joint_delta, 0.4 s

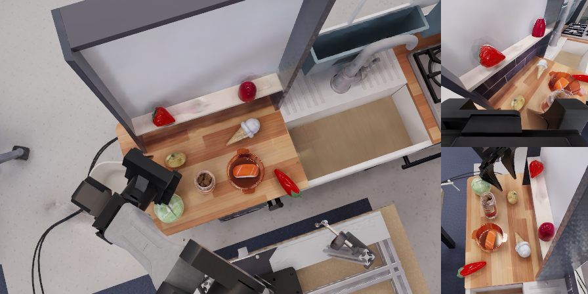R joints 40 103 58 -37 59 85, 321 113 58, 61 -61 -52, -73 -68 -6, 60. Camera 154 41 966, 19 -7 -98, -29 -96 1

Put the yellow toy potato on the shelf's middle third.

R443535447659496389501
